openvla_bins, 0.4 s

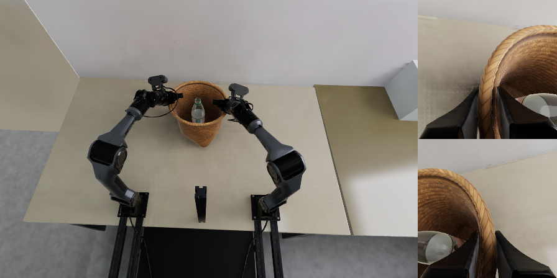R 81 -157 1004, -17 -26 95, 94 24 23, 17. L -174 -193 1025, 25 -20 95, 96 -10 -27, 20. Camera 1050, 2 -46 -89

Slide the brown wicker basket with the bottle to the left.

72 131 125 128 122 116 27 70 144 119 128 121 116 33
